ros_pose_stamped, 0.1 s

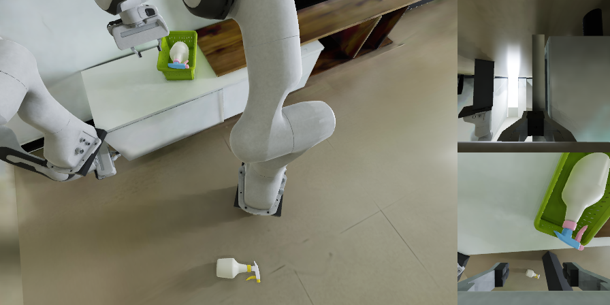R 359 147 625, -28 -23 -93, 58 -82 4, 69. L 38 349 227, 62 -78 -5, 78 62 0, 0. Camera -269 -311 1217, 40 9 -91, 20 -98 0
right_pose: {position: {x: 0.3591, y: 0.1471, z: 0.6250}, orientation: {x: 0.938, y: 0.294, z: -0.169, w: 0.072}}
right_gripper: {position: 0.0692}
left_pose: {position: {x: 0.0376, y: 0.3489, z: 0.2273}, orientation: {x: 0.317, y: 0.653, z: -0.298, w: 0.620}}
left_gripper: {position: 0.0000}

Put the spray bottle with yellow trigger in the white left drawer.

right_pose: {position: {x: 0.2695, y: 0.1594, z: 0.6181}, orientation: {x: 0.889, y: 0.425, z: -0.155, w: 0.072}}
left_pose: {position: {x: 0.0272, y: 0.3130, z: 0.2252}, orientation: {x: 0.315, y: 0.651, z: -0.302, w: 0.621}}
